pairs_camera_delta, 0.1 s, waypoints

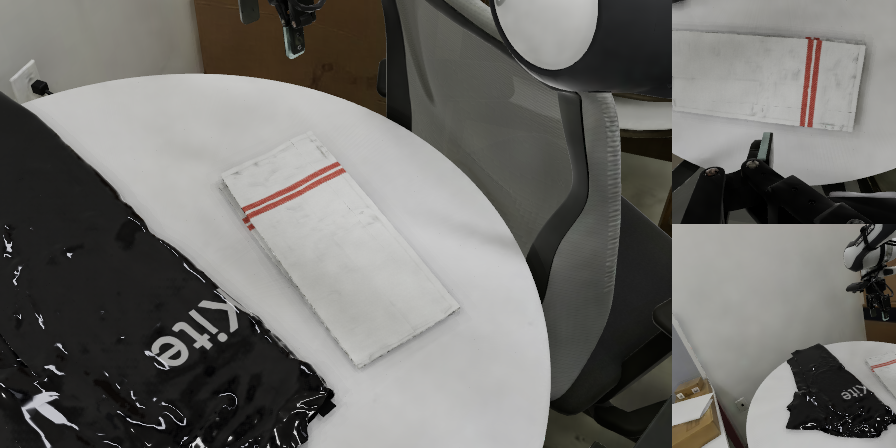R -68 -203 911, 5 73 68, -58 -53 62, 88. Camera 788, 0 -67 -74

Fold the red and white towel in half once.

position x=+5 y=+9 z=-8 rotation rx=+0.3 ry=+0.7 rz=+0.1 grip=+1
